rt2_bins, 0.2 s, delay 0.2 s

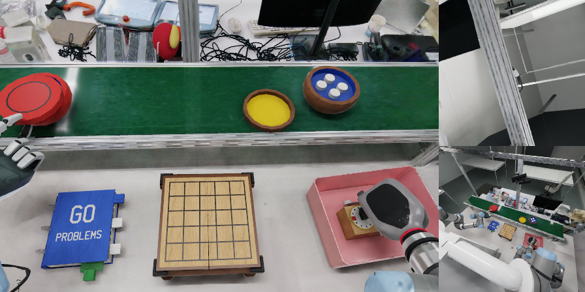R 409 -510 -114, 2 -18 -98, 100 9 0, 88, tips -30 80 209, -26 183 209, -24 122 123, -45 121 109, -64 116 91. L 611 377 82, 99 -1 17, 17 0 -99, 31, tips 40 106 196, 36 152 198, 26 121 120, 47 120 105, 66 113 87. Camera 194 -24 623, 52 -8 -85, -7 -100 5

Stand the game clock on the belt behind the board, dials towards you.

0 128 128 122 128 128 128 0 128 128 128 128 128 128 128 128 128 128 128 128 128 128 128 127 128 128 128 128 128 176 128 128 128 128 128 128 128 128 128 128 128 128 128 128 128
